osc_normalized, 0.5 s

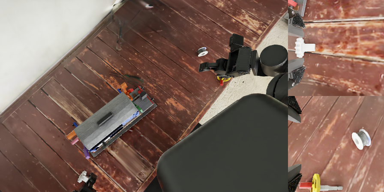R 176 -432 85, 29 -2 -96, -83 -50 -24, 82. L 271 326 67, 28 2 -96, -9 100 0, 45. Camera 180 48 953, 18 -20 -96, -75 -66 0

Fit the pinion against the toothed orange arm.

[-0.238, -0.211, -0.067, -0.257, 0.478, 0.097, -0.99, 0.000, 0.000, 0.000, 0.000, 0.000, 0.000, -0.10]
